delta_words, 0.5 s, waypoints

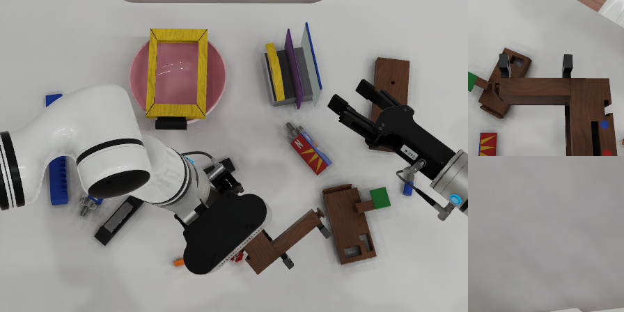R 151 730 277, -71 15 69, 63 58 52, 62. L -17 801 153, 26 96 5, -75 24 -62, 39. Camera 950, 0 96 27, 100 0 0

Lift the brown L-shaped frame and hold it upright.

R left 64 down 6 near 73 tipnear 28 ccw 19 tipleft 7 L right 4 up 65 away 62 tipaway 7 cw 30 tipright 5 close 39
